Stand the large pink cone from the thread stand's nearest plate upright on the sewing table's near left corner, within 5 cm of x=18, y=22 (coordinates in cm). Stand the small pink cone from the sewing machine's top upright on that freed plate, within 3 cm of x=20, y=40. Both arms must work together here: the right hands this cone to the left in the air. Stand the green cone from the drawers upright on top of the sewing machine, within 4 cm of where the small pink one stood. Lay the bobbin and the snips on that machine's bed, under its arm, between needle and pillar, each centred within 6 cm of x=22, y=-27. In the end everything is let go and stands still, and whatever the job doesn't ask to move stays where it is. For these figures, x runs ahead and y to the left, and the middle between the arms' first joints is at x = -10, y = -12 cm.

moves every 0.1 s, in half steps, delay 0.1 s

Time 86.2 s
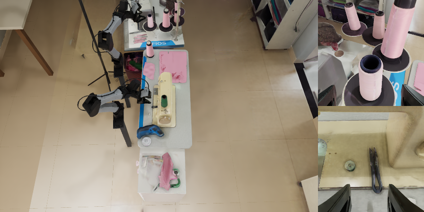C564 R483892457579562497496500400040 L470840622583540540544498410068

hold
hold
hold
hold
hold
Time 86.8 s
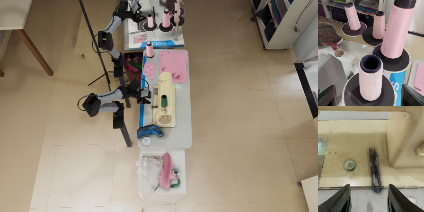C564 R483892457578562497496500400040 L470840622583540540544498410068

done
